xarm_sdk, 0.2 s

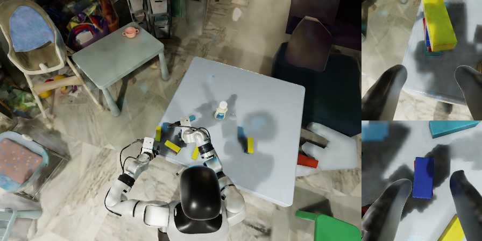R 391 20 83, 52 10 -85, 19 -98 0, 48. L 336 187 59, 73 -19 -65, -24 -97 1, 47. Camera -37 54 1019, 47 -1 -88, -3 -100 0
right.set_servo_cartesian([390.6, 19.5, 82.8, 179.8, -31.8, 11.2])
right.set_gripper_position(528)
left.set_servo_cartesian([336.4, 187.4, 58.9, 179.5, -49.1, -13.6])
left.set_gripper_position(514)

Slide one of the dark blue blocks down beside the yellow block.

right.set_servo_cartesian([393.2, 21.3, 67.0, 179.5, -31.7, 8.8])
right.set_gripper_position(518)
left.set_servo_cartesian([337.2, 193.1, 58.9, 180.3, -49.1, -13.3])
left.set_gripper_position(527)
